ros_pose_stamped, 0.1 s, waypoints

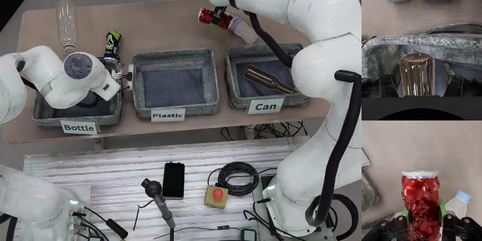R 600 -201 104, 7 16 -98, 92 -40 0, 45. L 412 214 31, 40 -1 -91, -91 2 -40, 66. Camera -188 -17 1033, 39 -3 -92, -7 -100 0
right_pose: {position: {x: 0.6002, y: -0.2008, z: 0.1036}, orientation: {x: -0.833, y: -0.546, z: -0.072, w: 0.049}}
right_gripper: {position: 0.0452}
left_pose: {position: {x: 0.4118, y: 0.2142, z: 0.0307}, orientation: {x: -0.684, y: 0.700, z: -0.147, w: 0.145}}
left_gripper: {position: 0.0659}

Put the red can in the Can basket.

right_pose: {position: {x: 0.5783, y: -0.2309, z: 0.1195}, orientation: {x: -0.833, y: -0.547, z: -0.070, w: 0.050}}
right_gripper: {position: 0.0051}
left_pose: {position: {x: 0.4018, y: 0.2117, z: 0.0703}, orientation: {x: -0.713, y: 0.676, z: -0.143, w: 0.117}}
left_gripper: {position: 0.0665}
